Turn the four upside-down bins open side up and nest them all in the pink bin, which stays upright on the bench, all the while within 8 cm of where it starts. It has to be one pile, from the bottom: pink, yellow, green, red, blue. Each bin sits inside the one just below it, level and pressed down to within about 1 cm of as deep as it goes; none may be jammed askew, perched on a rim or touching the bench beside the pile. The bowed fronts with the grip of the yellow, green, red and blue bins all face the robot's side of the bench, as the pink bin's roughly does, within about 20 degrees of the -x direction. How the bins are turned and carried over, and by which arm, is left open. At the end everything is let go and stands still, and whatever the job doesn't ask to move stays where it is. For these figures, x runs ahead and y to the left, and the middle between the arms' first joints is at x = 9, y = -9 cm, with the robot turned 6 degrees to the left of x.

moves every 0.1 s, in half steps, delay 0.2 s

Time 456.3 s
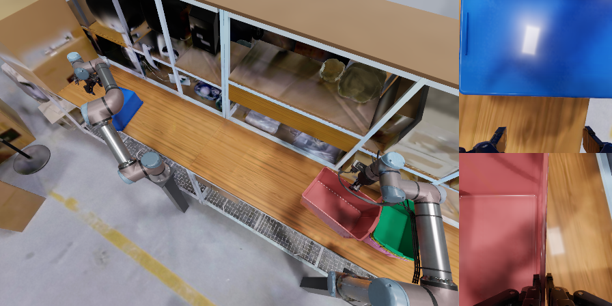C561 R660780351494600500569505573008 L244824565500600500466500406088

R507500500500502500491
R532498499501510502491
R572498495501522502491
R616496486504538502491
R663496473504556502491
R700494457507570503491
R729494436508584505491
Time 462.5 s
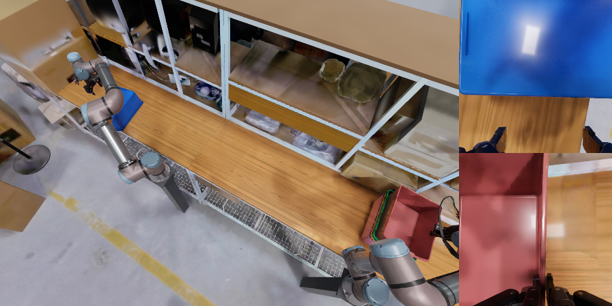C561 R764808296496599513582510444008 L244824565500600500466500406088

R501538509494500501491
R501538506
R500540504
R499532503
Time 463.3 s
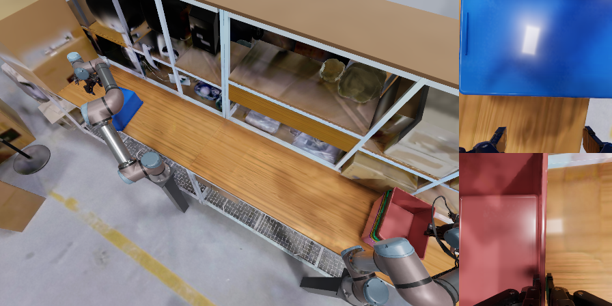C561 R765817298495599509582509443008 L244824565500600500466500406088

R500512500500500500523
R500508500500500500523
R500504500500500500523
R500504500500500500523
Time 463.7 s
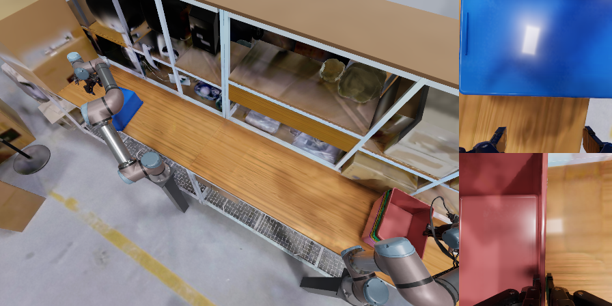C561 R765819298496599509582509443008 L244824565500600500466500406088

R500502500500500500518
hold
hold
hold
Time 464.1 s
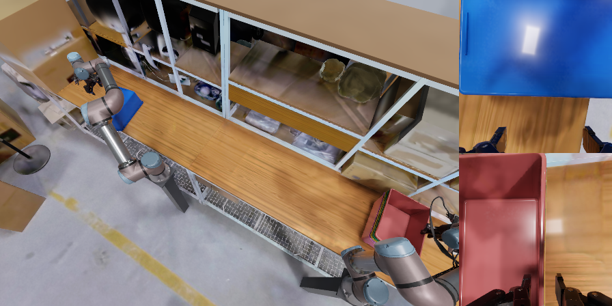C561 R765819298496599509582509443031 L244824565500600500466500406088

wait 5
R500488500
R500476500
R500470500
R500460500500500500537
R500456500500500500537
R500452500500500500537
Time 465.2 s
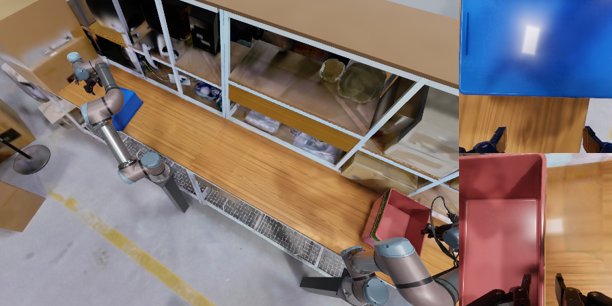C561 R765818298495599509582509443031 L244824565500600500466500406088

R500450500499500498537
R500448500499500498527
R500448500499500498513
R500448500
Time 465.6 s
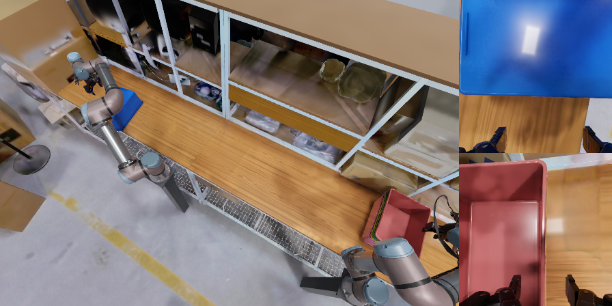C561 R765813298495599509582509443062 L244824565500600500466500406088

R501460502
R501472502
R501484502
R500490500
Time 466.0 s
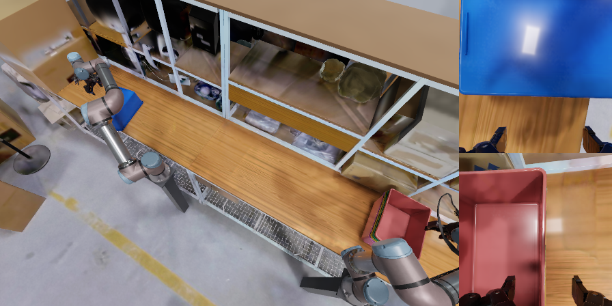C561 R765807298495600509582509443068 L244824565500600500466500406088

R500494500
R500496500
hold
hold
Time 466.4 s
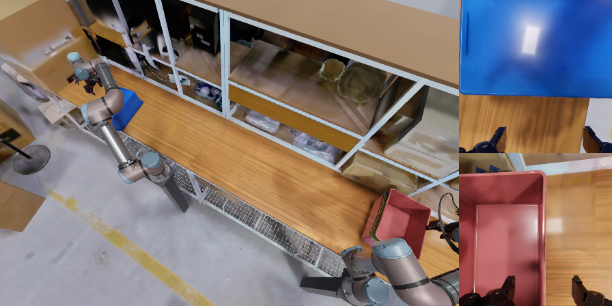C561 R765806298496600509582509443068 L244824565500600500466500406088

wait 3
L501512497
L502524496
L503534493500502500500
L503540493
L505544492
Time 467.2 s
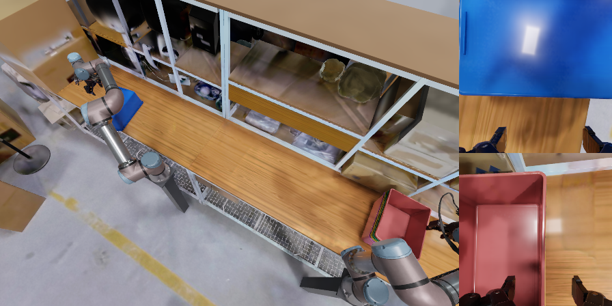C561 R765805298496600509582508443068 L245826565500600500466500406088

L505544492500504500500
L503546493
L502546496
L501548497
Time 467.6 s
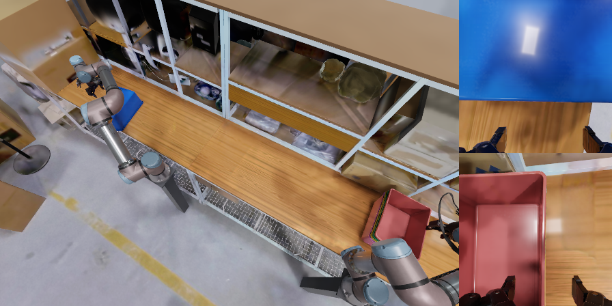C561 R765806298496600509582508443068 L245831564500600500465500406088

L500548500
L500550500
L500554500
L500546500
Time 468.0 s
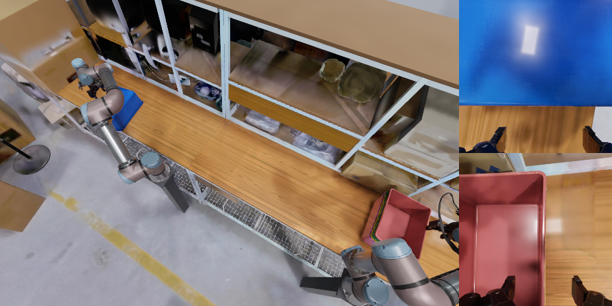C561 R765806298496600509582508443068 L245836564500600500464500407088

L511536495
L522524491
L534518486
L530506488
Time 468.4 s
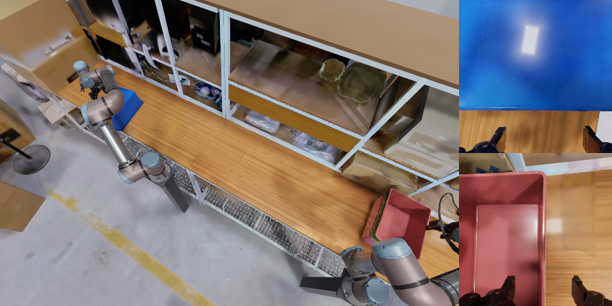C561 R765806298496600509582508443068 L245841563500600500464500407088

L532502487
L536502487
L540500484
L544500484
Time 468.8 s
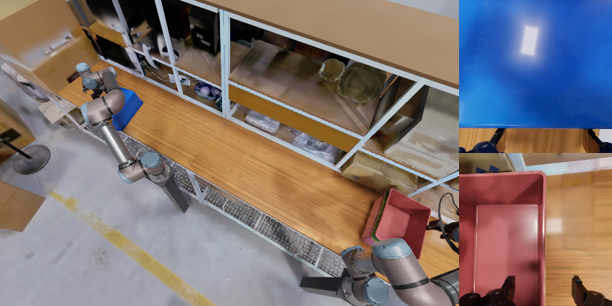C561 R765806298496600509582508443068 L249843562500600500464500407088

L546498483
L546498483
L548498482
L544500484
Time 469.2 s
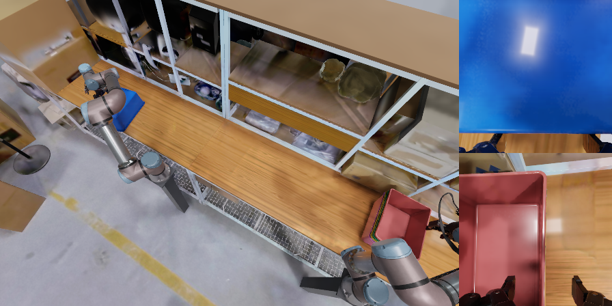C561 R765806298496600509582508443068 L255843560500600500464500407088

L544500484
L544500484
L546500483
L545498481
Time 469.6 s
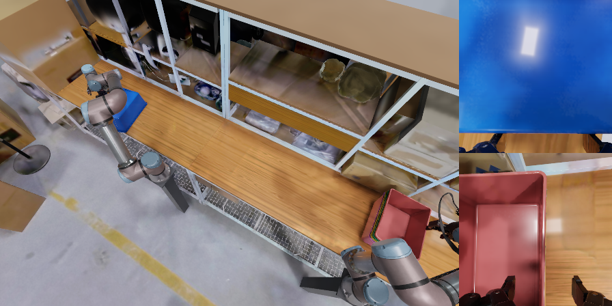C561 R765806298496600509582508443068 L260843558500600500464500407088

L547498480
L547498480
L548498482
L544500484
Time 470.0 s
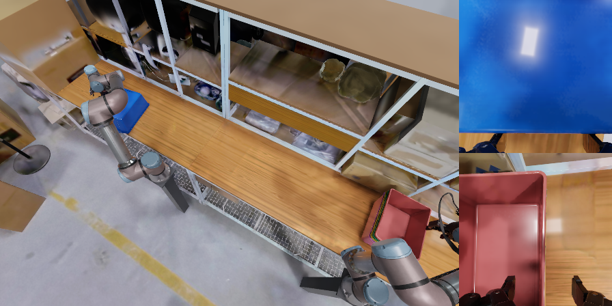C561 R765806298496600509582508443068 L265843555500600500464500407088

L544500484500502500500
L544500484
L546500483
L547500480
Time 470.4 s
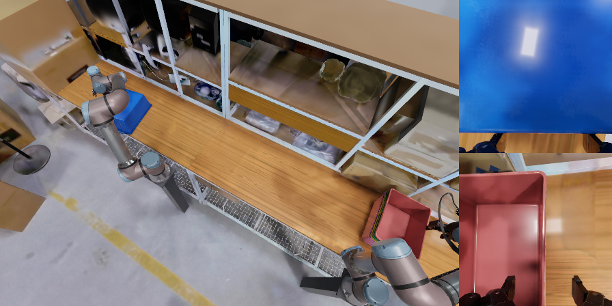C561 R765806298496600509582508443068 L270843554500600500464500407088

L547500480
L547500480
L548498482
L543498482
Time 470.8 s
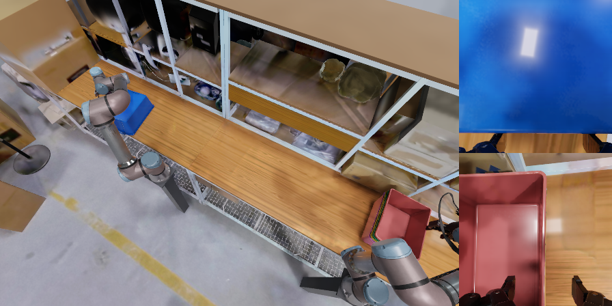C561 R765806298496600509582508443068 L276843551500600500463500407088

L543498482
L543500482
L545500481
L548500482
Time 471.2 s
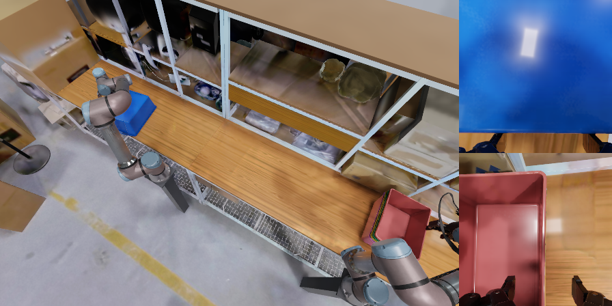C561 R765806298496600509582508443068 L281843549500600500463500407088

L548500482
L548500482
L548500482
L543500482
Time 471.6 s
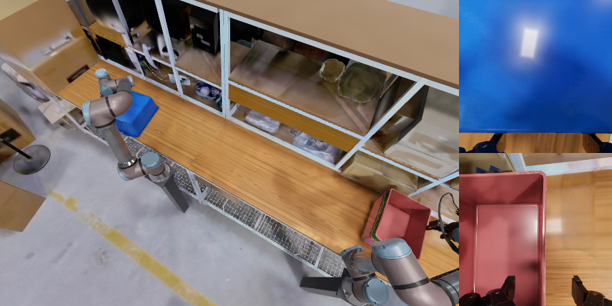C561 R765806298496600509582508443068 L286843547500600500463500407088

L543500482
L545500481
L545500481
L547500480
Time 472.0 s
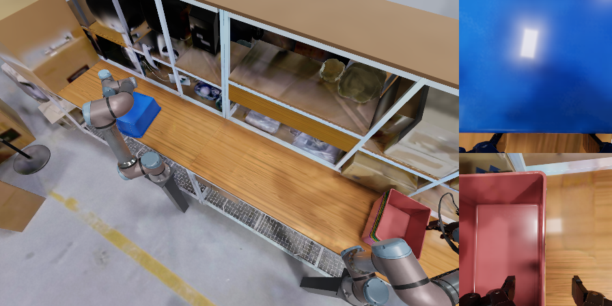C561 R765806298496600509582508443068 L292843545500600500463500407088

L547500480
L547500480
L548500482
L542500483500502500500
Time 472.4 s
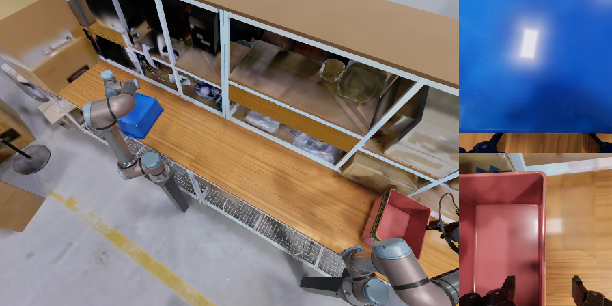C561 R765806298496600509582508443068 L297843542500600500463500407088

L542498483
L542498483
L543500482
L545500481
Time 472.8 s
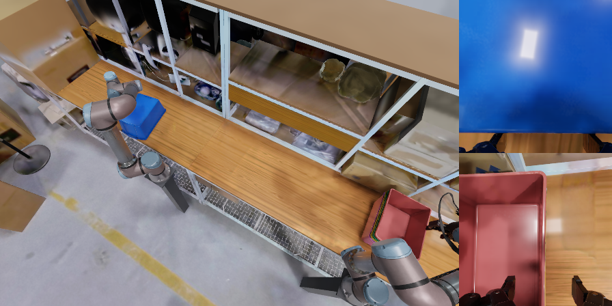C561 R765806298496600509582508443068 L302842540500600500463500407088

L545500481
L547500480
L547500480
L543500482
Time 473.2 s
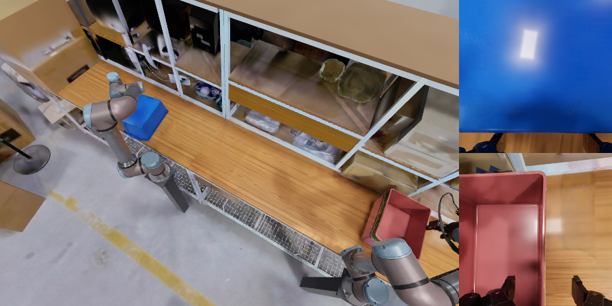C561 R765806298496600509582508443068 L308842538500600500462500407088

L543500482
L543500482
L545500481
L547500480
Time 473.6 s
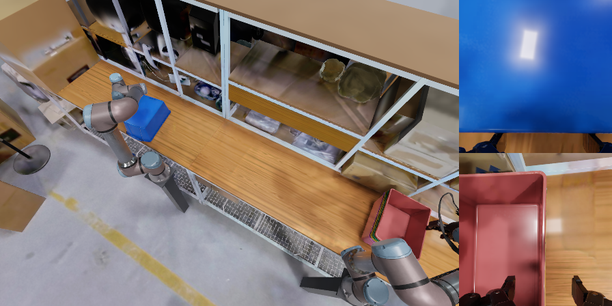C561 R765806298496600509582508443068 L312842536500600500462500407088

L547500480
L547500480
L547500480
L543500482
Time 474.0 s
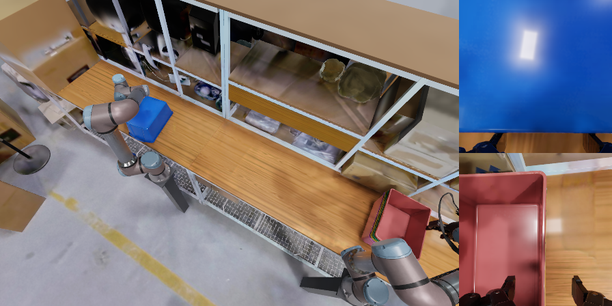C561 R765806298496600509582508443068 L318842534500600500462500407088

L543500482
L545500481
L545500481
L547500480
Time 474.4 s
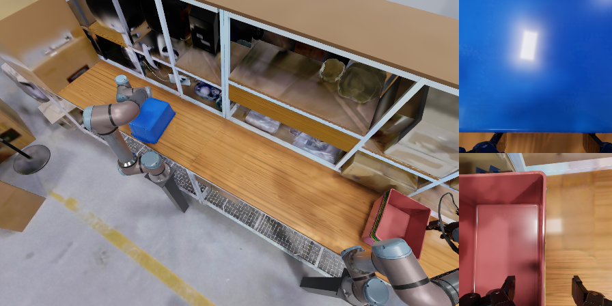C561 R765806298496600509582508443068 L323842532500600500462500407088

L547500480
L547500480
L547500480
L543500482
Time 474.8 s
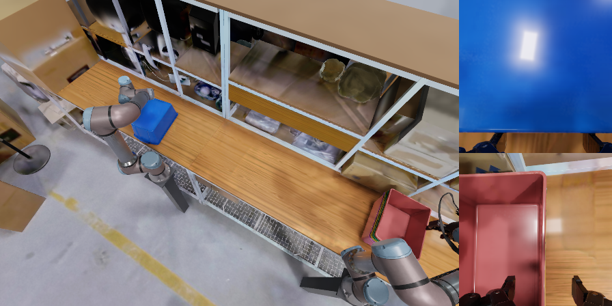C561 R765806298496600509582508443068 L329842529500600500462500407088

L543500482
L545500481
L545500481
L547500480
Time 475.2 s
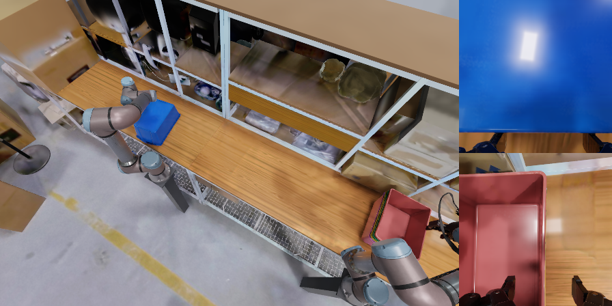C561 R765806298496600509582508443068 L333842527500600500462500407088

L547500480
L547500480
L547502480
L542502481
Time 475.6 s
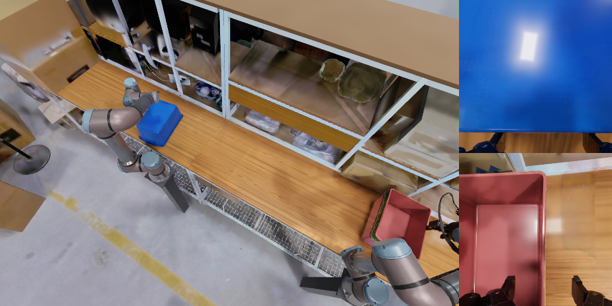C561 R765806298496600509582508443068 L339842525500600500462500407088

L542502481
L543500482
L545500481
L547500480
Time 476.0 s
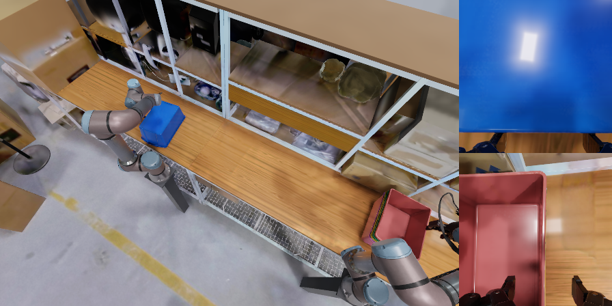C561 R765806298496600509582508443068 L344842523500600500462500407088

L547500480
L547500480
L547500480
L543500482
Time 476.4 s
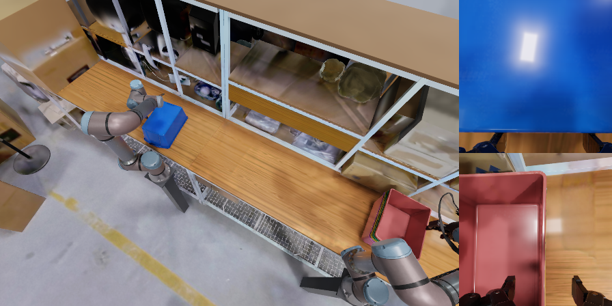C561 R765806298496600509582508443068 L349842520500600500462500407088

L545500481500502500500
L545502481
L545502481
L547502480
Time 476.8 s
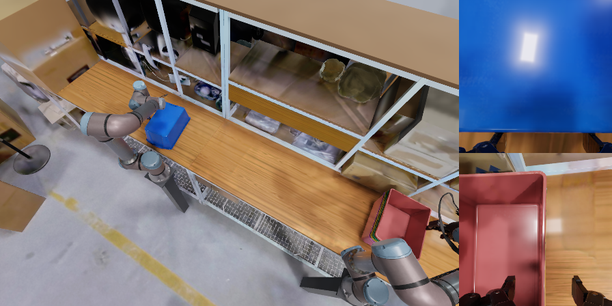C561 R765806298496600509582508443068 L355842518500600500462500407088

L547500480500502500500
L547500480
L547500480
L540500482
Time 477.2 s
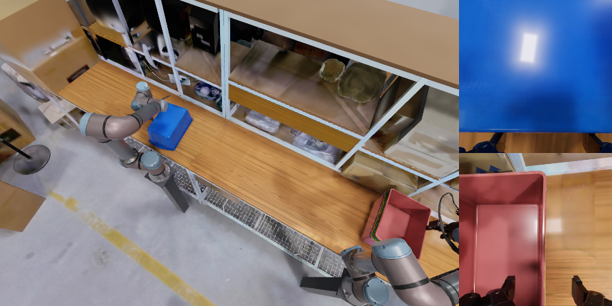C561 R765806298496600509582508443068 L361842516500600500461500408088

L540500482500502500500
L540502482
L542502481
L545502481
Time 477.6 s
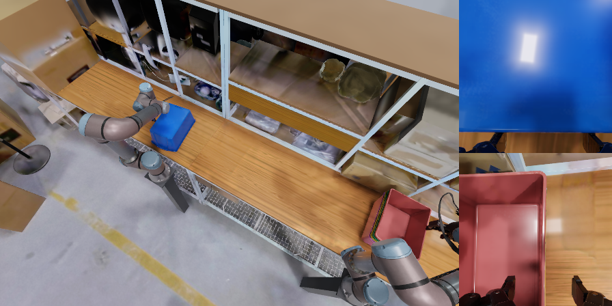C561 R765806298496600509582508443068 L365842514500600500461500408088

L547500480499502498500
L547500480
L547500480
L542500481
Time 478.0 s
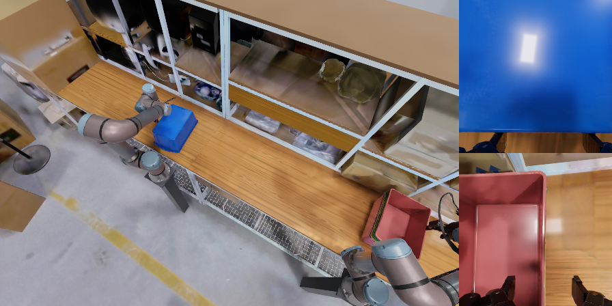C561 R765806298496600509582508443068 L371842512500600500460500408088

L544502480500502500500
L544502480
L544502480
L544500480
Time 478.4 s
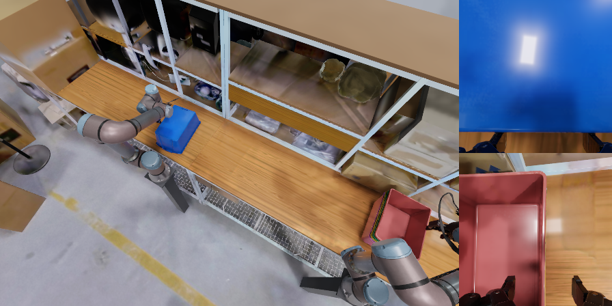C561 R765806298496600509582508443068 L376842510500600500460500408088

L544500480500502500500
L546500478
L546502478
L544502480500504500500
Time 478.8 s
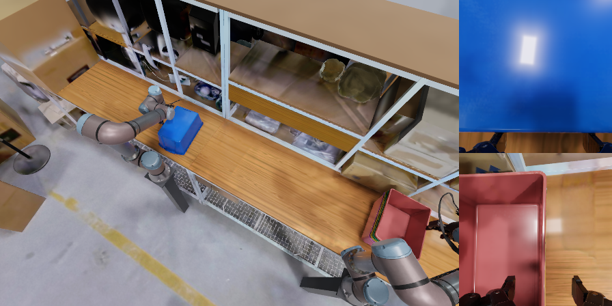C561 R765806298496600509582508443068 L381842508500600500459500409088

L545502481
L545500481
L545500481498504501500
L546500483498504501500
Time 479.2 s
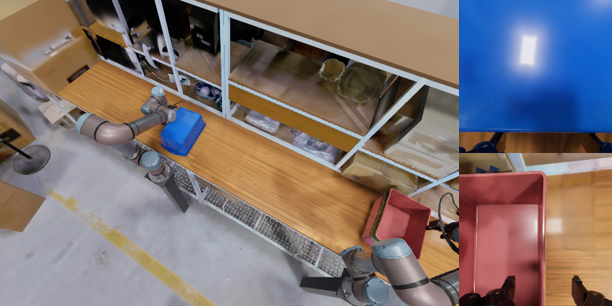C561 R765806298496600509582508443068 L387842505500600500458500409088

L546500483500506500500
L546502483
L546502483500506500500
L542502483
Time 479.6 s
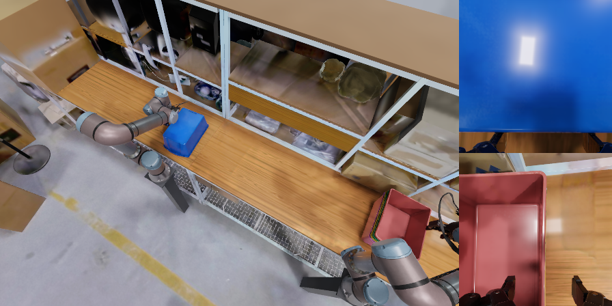C561 R765806298496600509582508443068 L393842503500600500456500410088

L543500482
L543500482500504500500
L545500481500506500500
L545500481
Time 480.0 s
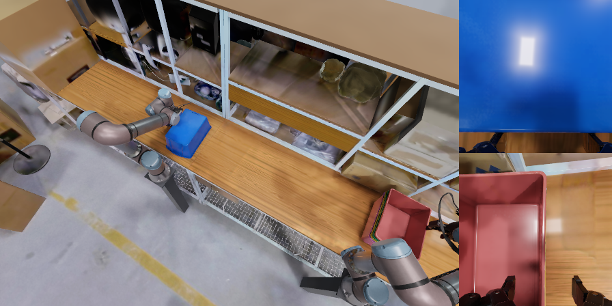C561 R765806298496600509582508443068 L397842501500600500455500411088

L545502481
L545502481500506500500
L547502480
L542500481
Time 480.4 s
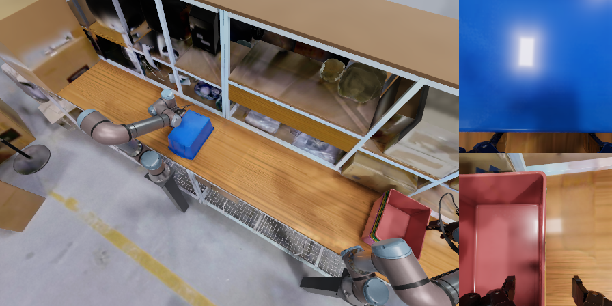C561 R765806298496600509582508443068 L404842499500600500453500412088

L542500481500504500500
L542500481500504500500
L542500481500506500500
L544502480
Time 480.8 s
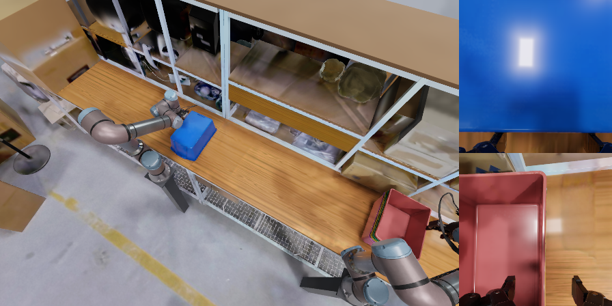C561 R765806298496600509582508443068 L409842497500600500451500413088

L544502480
L546502478500506500500
L546500478
L542500481
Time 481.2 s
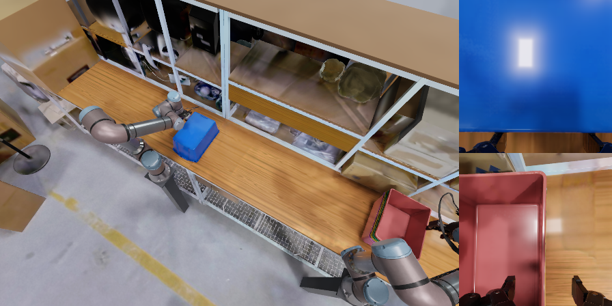C561 R765806298496600509582508443068 L413842495500600500449500414088

L542500481500506500500
L543500482500506500500
L544500484500508500500
L547500485500508500500
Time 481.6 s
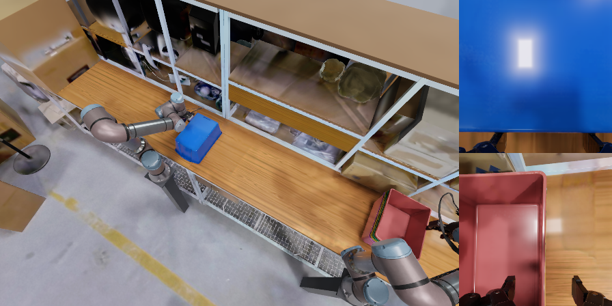C561 R765806298496600509582508443068 L418842492500600500448500415088

L549500484500508500500
L549500484500508500500
L549500484500508500500
L544500484500508500500
